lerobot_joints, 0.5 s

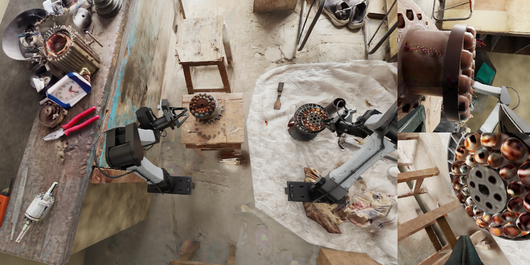R joints -39 147 68 -11 -48 4, 350 -431 -141, 47 58 -67, -46 -48 -74, 0. L joints 17 104 26 44 76 -57, 323 237 93, 47 -87 -14, 9 -12 99, 61. Camera 2 1 945, 25 19 -95, 5 -98 -18
{"right_j1.pos": -39.1, "right_j2.pos": 147.2, "right_j3.pos": 68.3, "right_j4.pos": -10.9, "right_j5.pos": -48.5, "right_j6.pos": 3.7, "right_grip.pos": 0, "left_j1.pos": 16.6, "left_j2.pos": 104.3, "left_j3.pos": 25.9, "left_j4.pos": 43.6, "left_j5.pos": 75.7, "left_j6.pos": -57.2, "left_grip.pos": 63}

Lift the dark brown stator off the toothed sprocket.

{"right_j1.pos": -11.0, "right_j2.pos": 151.0, "right_j3.pos": 91.7, "right_j4.pos": -28.2, "right_j5.pos": -4.0, "right_j6.pos": 36.3, "right_grip.pos": 0, "left_j1.pos": 16.6, "left_j2.pos": 104.3, "left_j3.pos": 25.9, "left_j4.pos": 43.6, "left_j5.pos": 75.7, "left_j6.pos": -57.2, "left_grip.pos": 63}
